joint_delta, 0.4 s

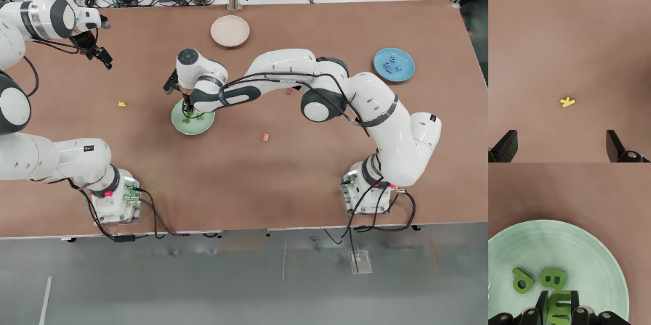R joints 54 59 16 -62 -16 128 7, 341 206 57, 4 14 -99, 90 -43 -2, 23. L joints 8 -17 -9 -141 -2 123 31, 429 530 254, -1 0 -100, -50 -87 0, 84. Camera -279 -1 1122, 31 -1 -95, -3 -100 0

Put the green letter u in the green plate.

R509512492514489504512477 L500500500500500500500501
